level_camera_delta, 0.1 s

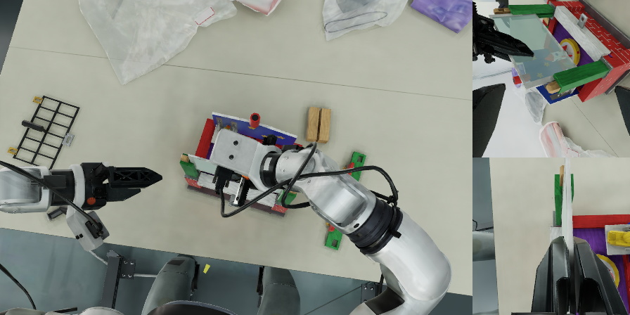R -20 638 142, -67 71 19, 29 1 96, 3. L -140 613 111, 83 54 13, -54 84 -8, 82. Camera 837, 0 97 24, 100 0 0

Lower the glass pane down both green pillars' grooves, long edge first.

R500508500500500499497 L500500500500500500501
